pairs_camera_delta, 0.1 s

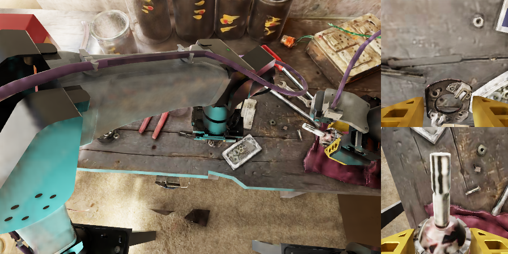R 268 23 439, -27 29 92, 34 -86 38, 40. L 57 20 537, 6 40 92, 99 7 -9, 35. Camera 547, -5 -40 -92

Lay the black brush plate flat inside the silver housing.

R: position x=+0 y=+0 z=+0 rotation rx=+0.0 ry=-0.1 rz=+0.0 grip=-40 | L: position x=-83 y=-11 z=-33 rotation rx=-0.3 ry=+1.2 rz=+4.5 grip=-3
